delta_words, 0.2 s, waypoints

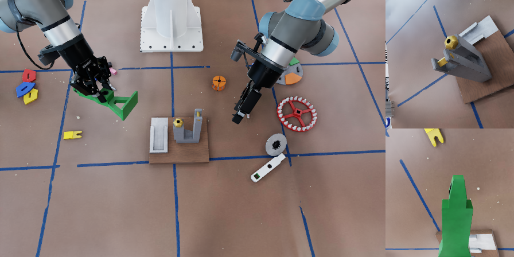R -228 618 398, 39 83 -41, 32 30 90, 38. L 146 604 328, -41 76 -50, 25 62 74, 88. Camera 804, 4 90 43, 100 -4 0

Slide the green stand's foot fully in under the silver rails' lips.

R right 41 down 6 near 1 tipnear 13 ccw 32 tipleft 6 close 38 L near 1 tipaway 0 close 1
